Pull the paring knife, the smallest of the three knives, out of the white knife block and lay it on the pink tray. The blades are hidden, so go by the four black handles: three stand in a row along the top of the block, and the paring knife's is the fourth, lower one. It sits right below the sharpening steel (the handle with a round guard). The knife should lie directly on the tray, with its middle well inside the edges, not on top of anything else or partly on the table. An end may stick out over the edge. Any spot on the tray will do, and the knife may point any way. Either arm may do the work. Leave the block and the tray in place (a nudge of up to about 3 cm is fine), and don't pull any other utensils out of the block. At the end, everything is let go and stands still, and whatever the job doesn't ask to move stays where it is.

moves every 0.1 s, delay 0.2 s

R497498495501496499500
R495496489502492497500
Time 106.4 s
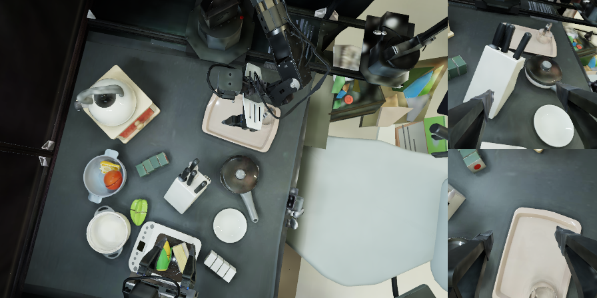C584 R503680296435576494503511599063 L478674218527537589595474481062

R488491477505483493500
R482487466506476490500
R479483458505472487500
R478483455505470486500
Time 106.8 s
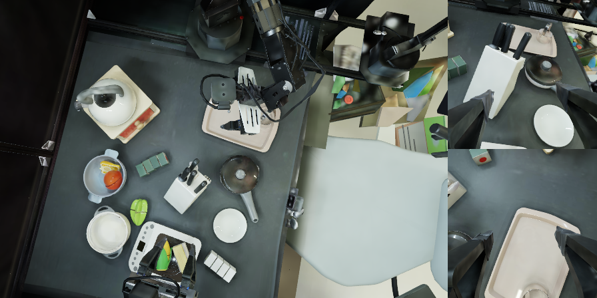C584 R500680292440579491488503599063 L478674218527537589595474481062

R478483453505470485500
R479484453505470485500
R482488458504474487500
R484490462503478489500
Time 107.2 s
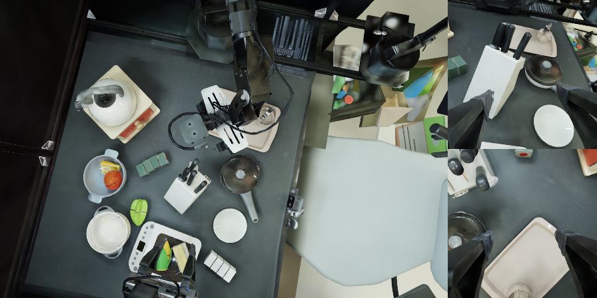C584 R491676277463591482446495584063 L478674218527537589595474481062

R490491471501485492500
R494492479499490494500
R498492487498495497500
R499492491497498498500
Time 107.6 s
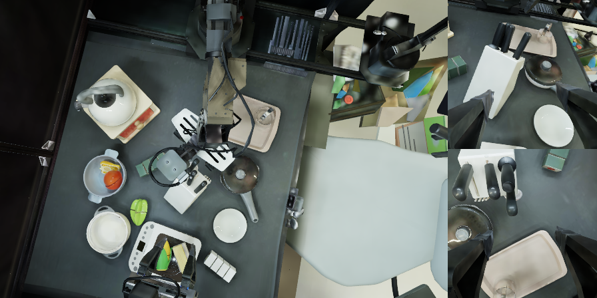C584 R487676268478596482428497570063 L478674218527537589595474481062

R500491493497499499500
R499492494497500500500
R499492495497500500500
R499492494496500500500
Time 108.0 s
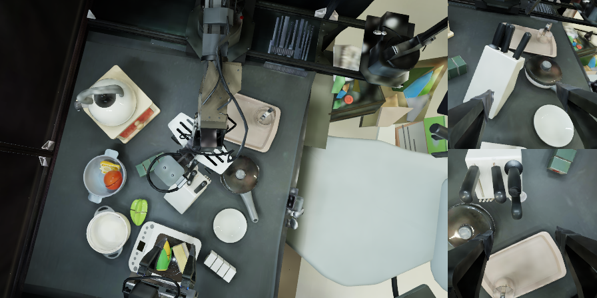C584 R487676267479596482427498569063 L478674218527537589595474481062

R499493496497500500500
R500494497
R500495498
R500496499
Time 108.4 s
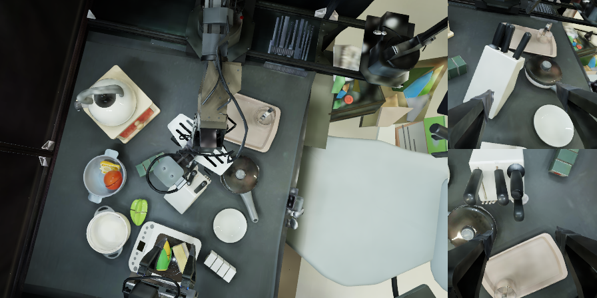C584 R486675266479596480427499569063 L478674218527537589595474481062

R500498500
R500498500
R500498500
hold
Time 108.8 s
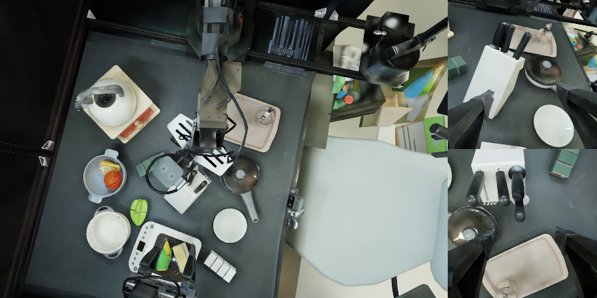C584 R486674266479596479427499569063 L478674218527537589595474481062

hold
hold
hold
R501509500500498500475
R501518498500497500475
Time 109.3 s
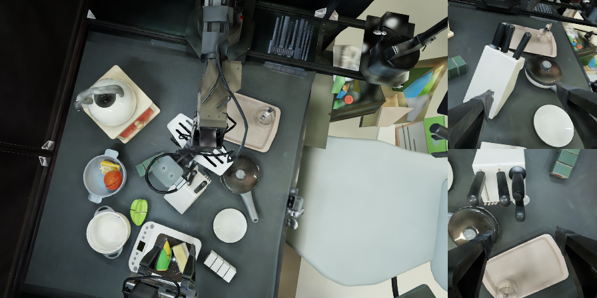C584 R486674266479595479427500569063 L478674218527537589595474481062

R500528498501497500485
R497535497502497500500
R495536497503498500500
R495534498503499500500
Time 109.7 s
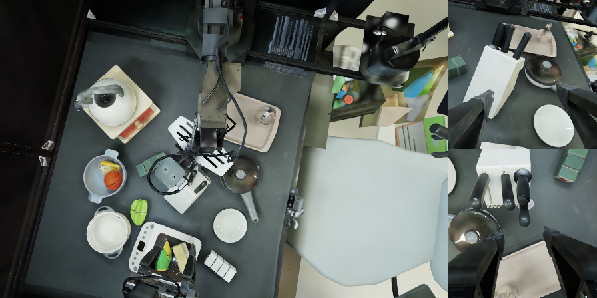C584 R487678264480595476426501567038 L478674218527537589595474481062

R497526500
R497520501
R498515502503500500500
R499512503503500500500
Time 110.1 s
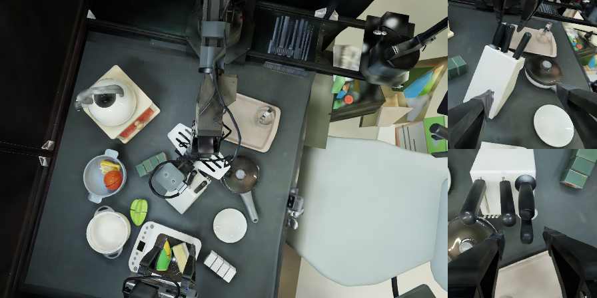C584 R485685262480595475425502566038 L478674218527537589595474481062

R500510504
R500510504
R500510504503500500500
R499509503
R499507503
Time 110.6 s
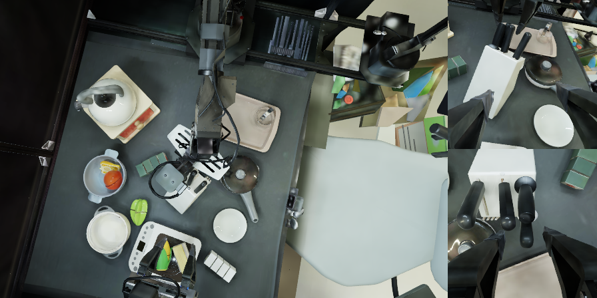C584 R485687262480595476425501566038 L478674218527537589595474481062

R499505502
R500503502
R500501501
hold
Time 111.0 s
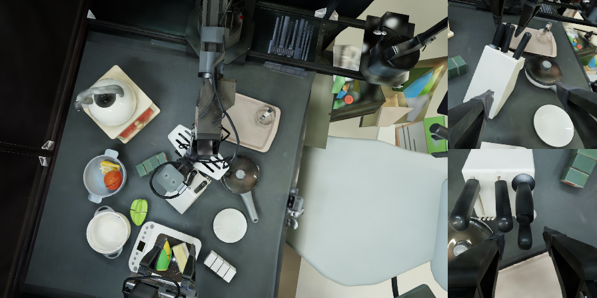C584 R485689263480595477425500566038 L478674218527537589595474481062

hold
hold
R501500500500500500462
R502501500500500500462
R502500500500500500477
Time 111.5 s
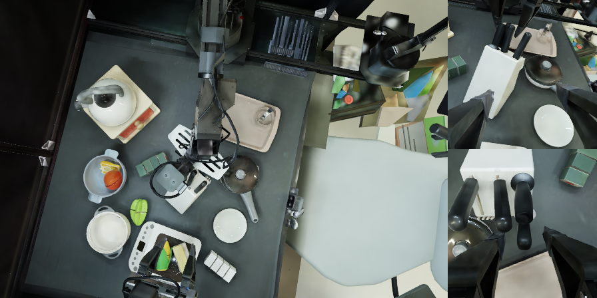C584 R485689263480595478425500566031 L478674218527537589595474481062

R501501500500500500488
R501501500500500500488
R501501500500500500488
R506494501499499500490
R511488502498498500490
R513481505
R514475508
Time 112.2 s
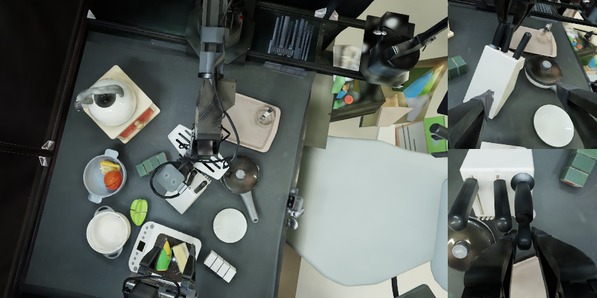C584 R485689263480595478425500566013 L478674218527537589595474481062

R515473510
R514472511
R515470511
R515469511
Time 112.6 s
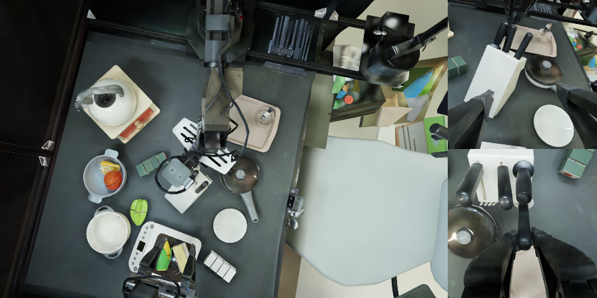C584 R489682267480595478424499565013 L478674218527537589595474481062

R515466511
R515464511
R512453516493496499490
R510444522489493499490
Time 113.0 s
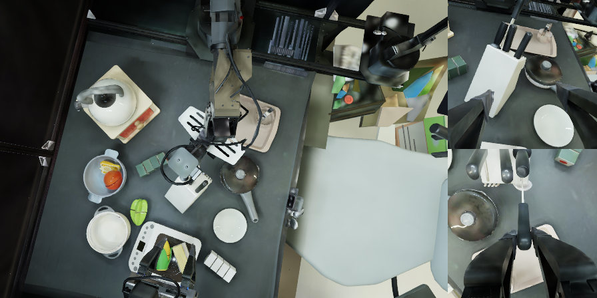C584 R493675271480596478424499565013 L478674218527537589595474481062

R506460530488484500490
R503485536490476501490
R504509534491471501490
R503521530491469500490
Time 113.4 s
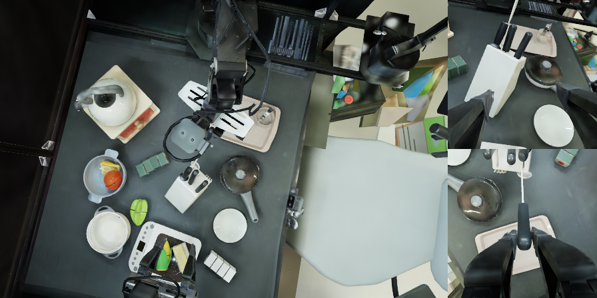C584 R496661280484593466415505553013 L478674218527537589595474481062

R506527525491467499490
R507529522491467498490
R509529519491469497490
R510527517491471496490
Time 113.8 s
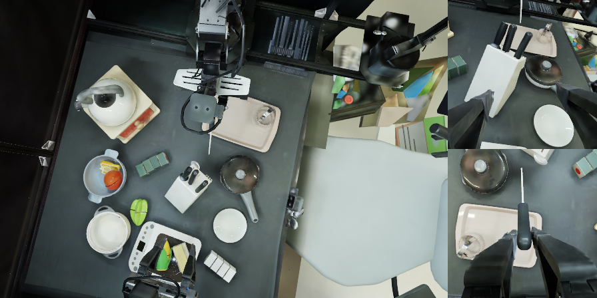C584 R497669292503588452400506504013 L478674218527537589595474481062

R511527515492472496490
R511526514492472496490
R513528514492471495490
R514529515492471494490
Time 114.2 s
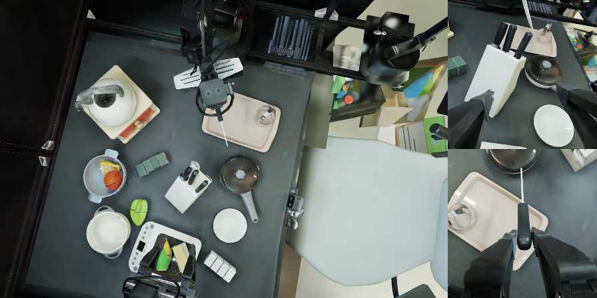C584 R500679299524583449407504463013 L478674218527537589595474481062

R514530514494474494490
R513528513494478495490
R510522509496485495490
R508517506498491495490
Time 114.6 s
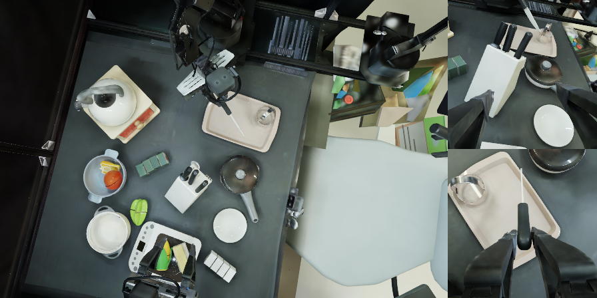C584 R503688304541578453425500434013 L478674218527537589595474481062

R505509503500497496490
R504504501501500496490
R503502500501501497490
R503501500501501497490
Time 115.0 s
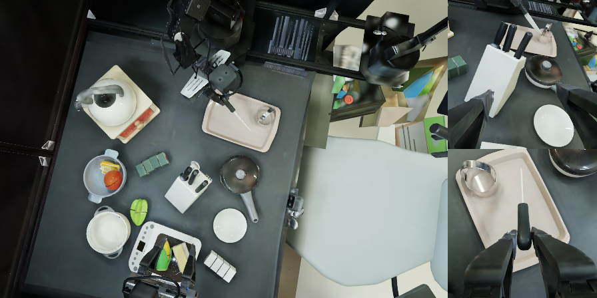C584 R504693306548576455433499426013 L478674218527537589595474481062

R503501499501501497490
R503501499
R503501500
R502500500
hold
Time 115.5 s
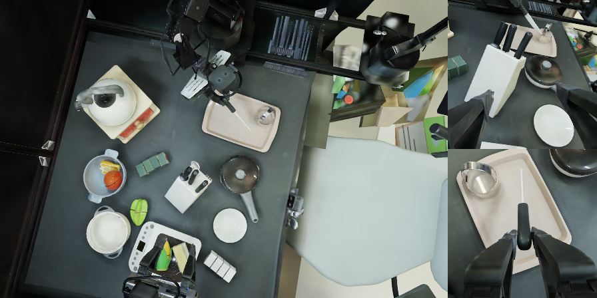C584 R505693306549575456433500426013 L478674218527537589595474481062

hold
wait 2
R502507498
R504515496
R504524495
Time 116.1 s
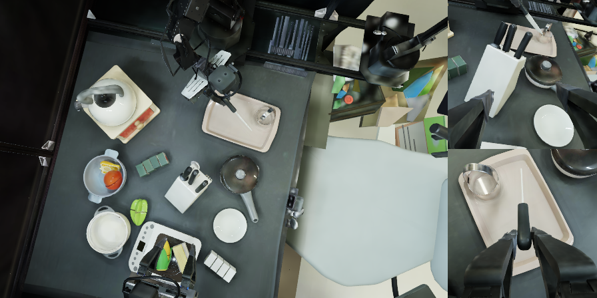C584 R505693306550575456432501426013 L478674218527537589595474481062

R505530495499500501490
R504530496
R503527498
R500523502
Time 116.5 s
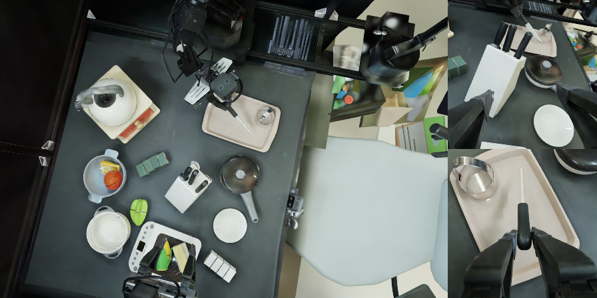C584 R507703304549574455432501427013 L478674218527537589595474481062

R497520505
R495519506
R493519506
R494520506
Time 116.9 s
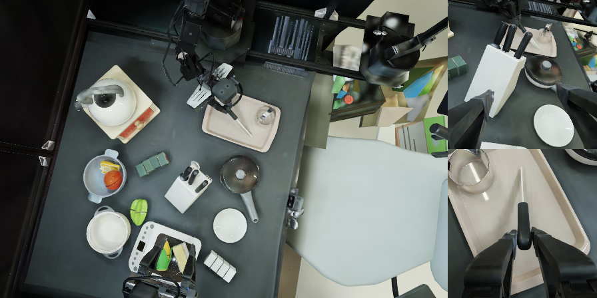C584 R506710304550574455433500426013 L478674218527537589595474481062

R495519506
R497515505
R498511504
R499506503
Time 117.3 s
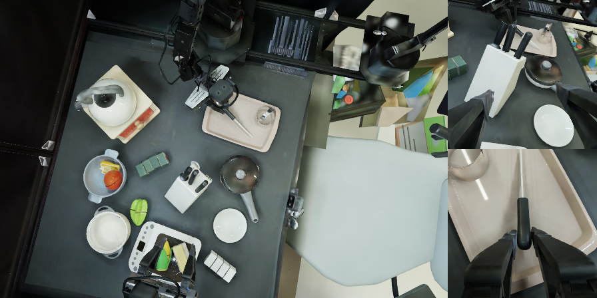C584 R505717305550574455432500426013 L478674218527537589595474481062

R499503502
R500501502
R500501502
R500501503
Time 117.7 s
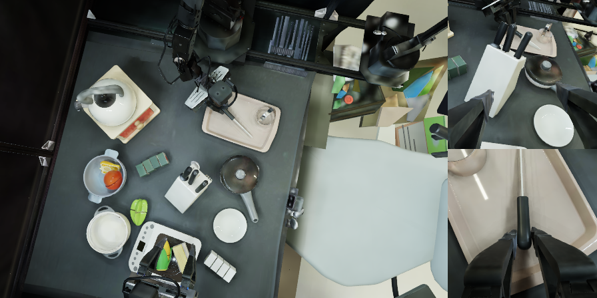C584 R504718306549574455432501427013 L478674218527537589595474481062

R500501503
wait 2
R500500501500500500520
R500499500500500500520
R500499500500500500516
hold
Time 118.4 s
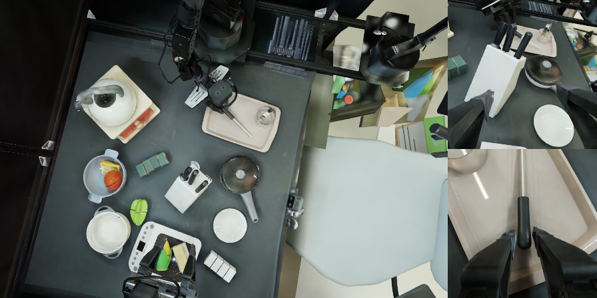C584 R504718306549574455432501427023 L478674218527537589595474481062

hold
hold
hold
R500494499
R500489499
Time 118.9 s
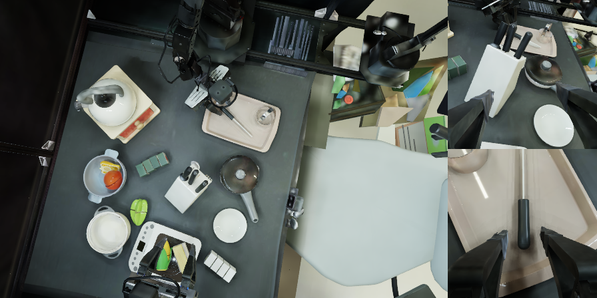C584 R504718306549575455432501427032 L478674218527537589595474481062

R498479501
R497471501
R493466503
R491464505
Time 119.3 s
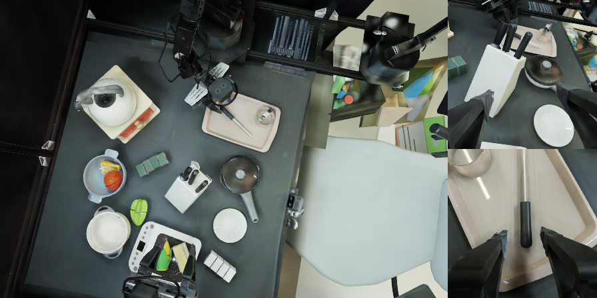C584 R504712307549575455431502428032 L478674218527537589595474481062

R486464508
R484463510
R486471509
R489479507
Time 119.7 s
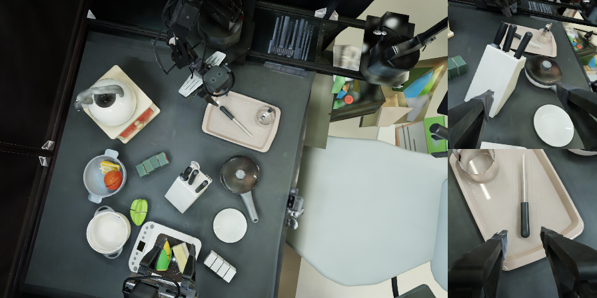C584 R501700311549574455431502427032 L478674218527537589595474481062

R493489502
R496495499
R497498497
R497498497
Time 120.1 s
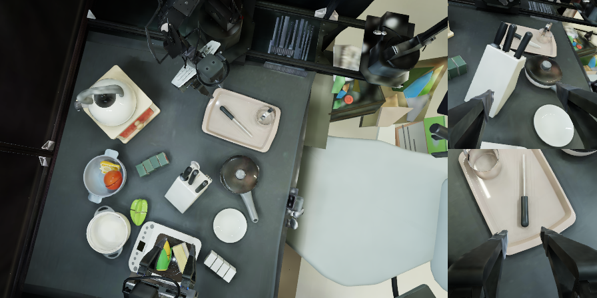C584 R499695313549575455432501427032 L478674218527537589595474481062

R497497496
R497498497
R498499497
hold
hold
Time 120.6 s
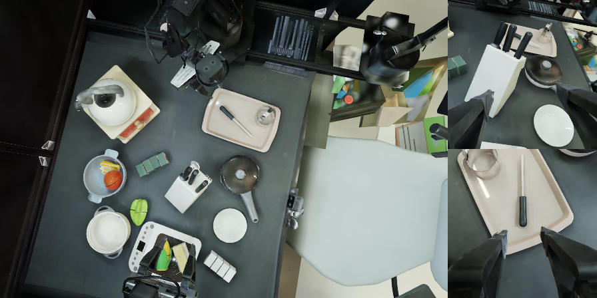C584 R498695313549575455432501427032 L478674218527537589595474481062

hold
hold
hold
hold
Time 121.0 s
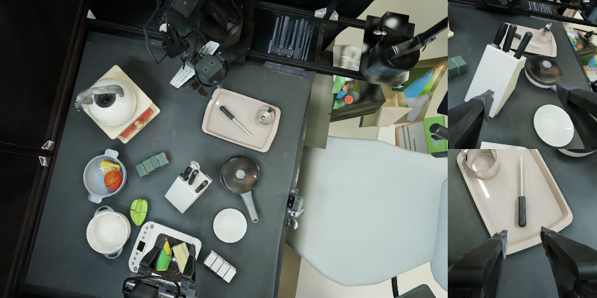C584 R498695312549575455432501427032 L478674218527537589595474481062

hold
hold
hold
hold
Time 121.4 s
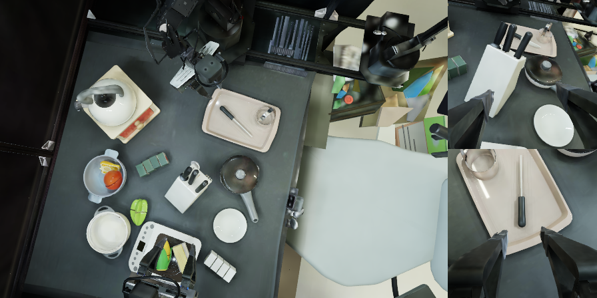C584 R498695312549575455432501427032 L478674218527537589595474481062

hold
hold
hold
hold
